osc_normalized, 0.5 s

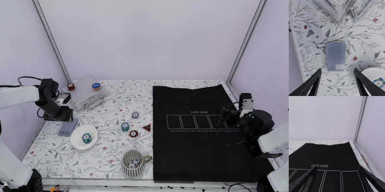R 378 -397 129, 99 7 -14, 6 -100 -2, 95. L 338 422 74, 26 -1 -97, -6 -100 -1, 73. Camera -153 1 680, 74 3 -67, 2 -100 -2

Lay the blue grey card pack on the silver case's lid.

[0.000, 0.000, 0.000, 0.000, 0.000, 0.000, -1.00, 0.031, 0.019, -0.163, -0.003, 0.001, -0.015, -0.93]
